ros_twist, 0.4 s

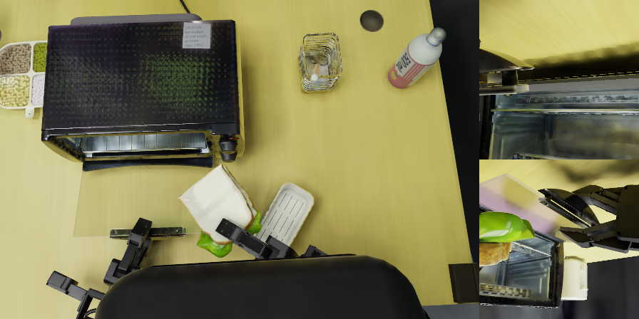R 200 21 161, 53 77 -35, 20 29 94, 32. L 217 188 64, 92 -34 -21, 19 -8 98, 53. Camera 156 5 908, 22 -1 -97, -4 -100 0

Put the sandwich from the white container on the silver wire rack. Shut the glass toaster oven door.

right_twist: {linear: {x: 0.050, y: 0.089, z: -0.017}, angular: {x: 0.12, y: -0.09, z: -0.17}}
right_gripper: {position: 0.016}
left_twist: {linear: {x: 0.000, y: 0.000, z: 0.000}, angular: {x: 0.00, y: 0.00, z: 0.00}}
left_gripper: {position: 0.052}
